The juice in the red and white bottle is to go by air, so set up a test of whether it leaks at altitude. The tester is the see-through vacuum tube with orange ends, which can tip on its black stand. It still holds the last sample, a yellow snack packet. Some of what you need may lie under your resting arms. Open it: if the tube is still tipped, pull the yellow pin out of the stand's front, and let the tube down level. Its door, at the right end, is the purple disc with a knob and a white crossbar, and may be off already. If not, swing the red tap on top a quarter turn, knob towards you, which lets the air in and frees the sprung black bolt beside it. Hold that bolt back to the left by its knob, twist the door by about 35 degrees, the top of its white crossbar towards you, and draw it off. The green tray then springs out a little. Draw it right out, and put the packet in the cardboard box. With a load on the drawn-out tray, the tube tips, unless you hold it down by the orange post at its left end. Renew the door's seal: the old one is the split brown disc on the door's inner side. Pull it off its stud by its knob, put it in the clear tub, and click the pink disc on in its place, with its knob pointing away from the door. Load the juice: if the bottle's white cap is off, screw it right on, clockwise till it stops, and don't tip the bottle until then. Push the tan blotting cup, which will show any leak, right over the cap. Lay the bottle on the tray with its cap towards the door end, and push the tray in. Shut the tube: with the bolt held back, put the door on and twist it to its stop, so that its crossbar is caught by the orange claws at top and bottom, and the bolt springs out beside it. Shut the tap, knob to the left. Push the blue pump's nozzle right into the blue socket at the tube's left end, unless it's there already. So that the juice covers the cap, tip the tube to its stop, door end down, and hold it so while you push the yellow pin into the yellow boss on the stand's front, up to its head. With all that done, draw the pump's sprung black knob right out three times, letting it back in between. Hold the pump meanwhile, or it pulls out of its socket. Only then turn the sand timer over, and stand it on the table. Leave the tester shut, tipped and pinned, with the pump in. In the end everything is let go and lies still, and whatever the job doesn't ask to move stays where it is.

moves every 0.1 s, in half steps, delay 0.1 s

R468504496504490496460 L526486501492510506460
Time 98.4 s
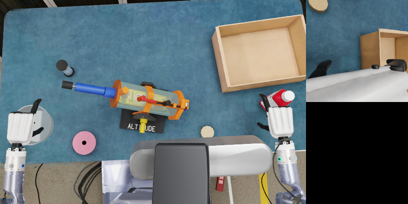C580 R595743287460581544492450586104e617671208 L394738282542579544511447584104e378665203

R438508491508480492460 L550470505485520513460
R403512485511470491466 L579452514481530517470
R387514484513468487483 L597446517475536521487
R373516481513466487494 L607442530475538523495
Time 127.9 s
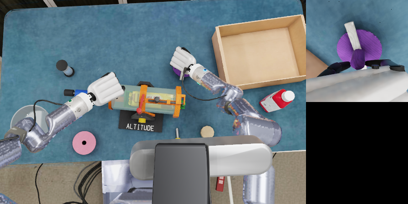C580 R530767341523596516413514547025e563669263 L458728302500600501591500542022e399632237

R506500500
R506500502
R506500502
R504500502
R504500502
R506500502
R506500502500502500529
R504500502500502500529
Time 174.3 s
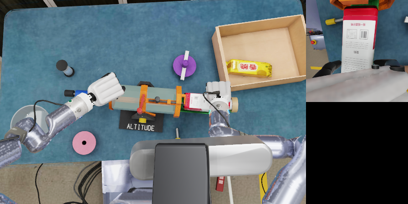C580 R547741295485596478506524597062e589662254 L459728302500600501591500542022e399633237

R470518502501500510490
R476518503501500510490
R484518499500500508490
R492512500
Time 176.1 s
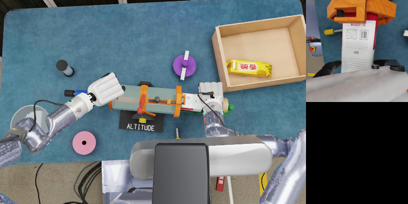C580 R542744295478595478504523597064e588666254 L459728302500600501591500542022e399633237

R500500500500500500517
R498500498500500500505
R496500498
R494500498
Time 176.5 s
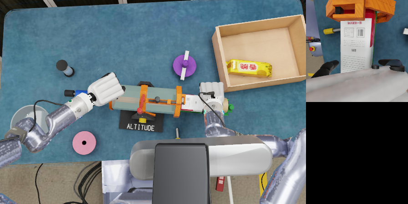C580 R543744295478595479505523597078e588666254 L459728302500600501591500542022e399633237

R492500498
R494484498
R494466498
R498446504500498504460
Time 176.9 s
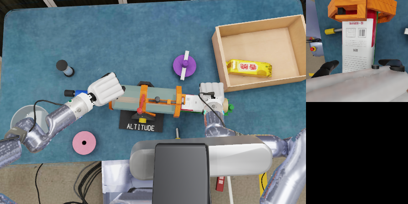C580 R542743295478595478505523597078e589665254 L459728302500600501591500542022e399633237

R500436504500498506460
R517456511503500522460
R537480516502502536461
R553494513502504536475
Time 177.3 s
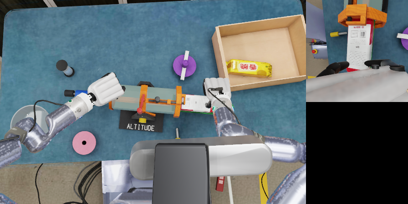C580 R547734297465591479502524597000e599658244 L459728302500600501591500542022e399633237

R547492512504504536500
R546496504504502536500
R546496500504502536500
R544498496504504534500
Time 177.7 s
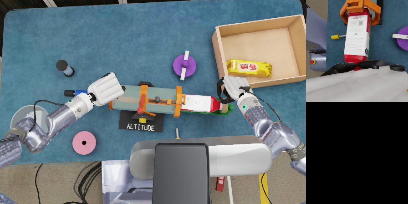C580 R556733298446582481498522598000e613658225 L459728302500600501591500542022e399633237

R542498494504504532500
R538500492505502528500
R534502492507504526500
R524502495505504520500
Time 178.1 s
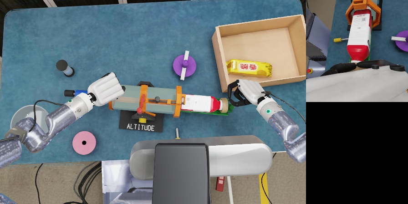C580 R565734296428568484495518598000e616653211 L459728302500600501591500542022e399633237

R516500497503502514500
R512498499503500510500
R516500497503500510500
R526512491507498516500
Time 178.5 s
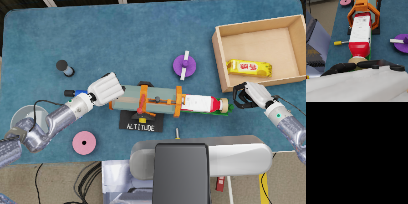C580 R568735295422561486496516599000e614645213 L459728302500600501591500542022e399633237

R537520488509498524500
R539528484509498528500
R537530486511498529500
R529526489507498524500
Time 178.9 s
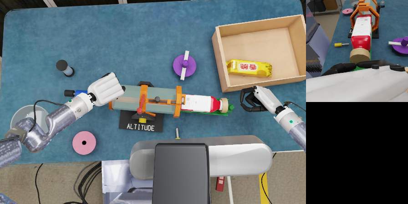C580 R577740293411544490494509599000e614652216 L459728302500600501591500542022e399633237

R522522491505498520500
R508508498503498510500
hold
R496496502
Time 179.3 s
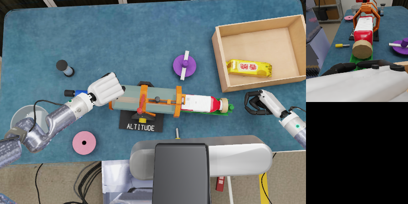C580 R580743291408537490493507599000e615661217 L459728302500600501591500542022e399633237

R496496502
R496496502
R496496502
R498496502
R498496502
R498496502
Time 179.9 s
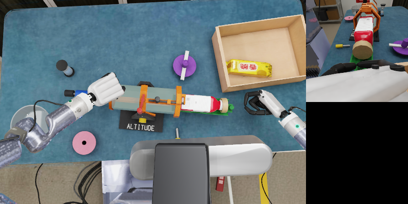C580 R580743291408537490492507599000e615661217 L459728302500600501591500542022e399633237

R500496502
R500496502
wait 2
R498498502
R498524502
R496552502
R492566500
R492566500
R482542501
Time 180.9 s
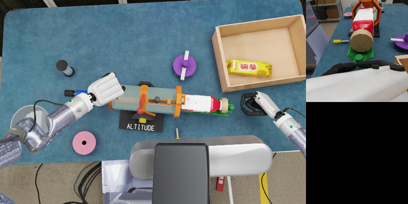C580 R579754291408537490493507599000e615670218 L459728302500600501591500542022e399633237

R470518502
R462502506
R458500504
R440498505
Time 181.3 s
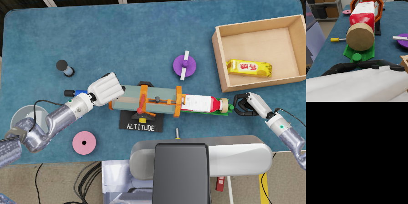C580 R572757292408537490492507599000e614674217 L459728302500600501591500542022e399633237

R422498506
R406496507
R397498509
R393496508
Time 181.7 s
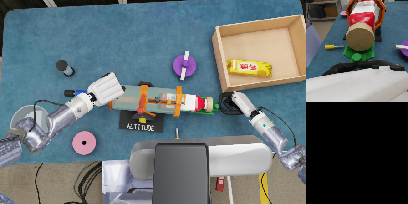C580 R557757293408539490492506599000e614678214 L459728302500600501591500542022e399633237

R391496508
R395494509
R400494507498502506500
R424494506
